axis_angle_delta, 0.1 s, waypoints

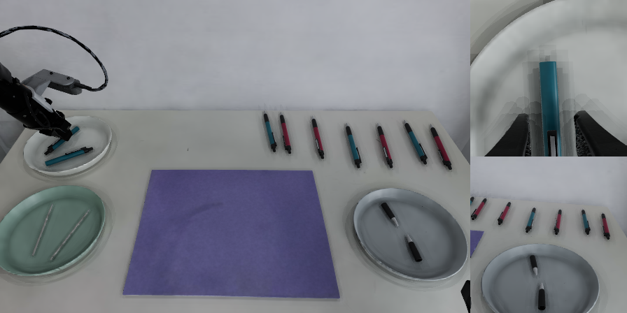R 176 -287 158, 98 7 -19, 8 -100 4, 94. L 564 405 27, 35 -17 -92, -40 -91 1, 28. Camera 15 2 512, 71 3 -70, 3 -100 -1

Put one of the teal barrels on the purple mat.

left position: 0.6 -0.1 -1.1; rotation: 0.72 -0.65 0.25 1.1; gripper: 2.7
